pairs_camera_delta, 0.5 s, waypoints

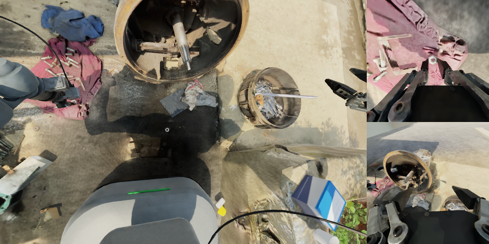R 392 -121 335, -43 -74 52, 90 -35 25, 101. L -531 -97 639, -25 5 97, 27 96 2, 22. Camera 759, 24 -5 -97

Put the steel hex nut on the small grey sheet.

L: position x=+154 y=+5 z=-87 rotation rx=-3.3 ry=+1.0 rz=+14.3 grip=-6
